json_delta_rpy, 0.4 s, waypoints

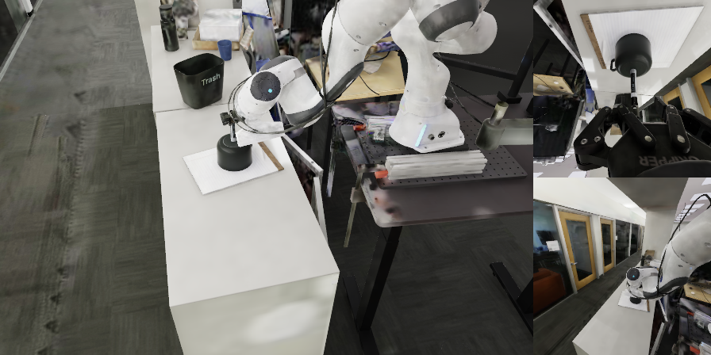R 537 -73 225, 18 -67 -72, 96 27 -1, 55. Camera 560 1007 957, -7 -74 -67, -99 10 0

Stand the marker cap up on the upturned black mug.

{"done": true}
